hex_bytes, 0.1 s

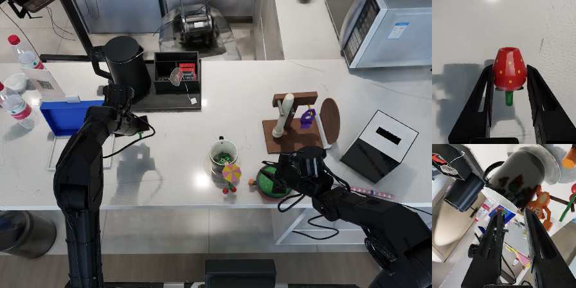R 138 786 357, -58 59 57, -20 57 -80, 21. L -246 828 509, 11 90 43, 97 -18 14, 29. Camera 918, 0 88 48, 100 0 0

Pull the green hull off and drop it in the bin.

80D7C37CB87A82B810C9D8068C58067C58367D5BEC
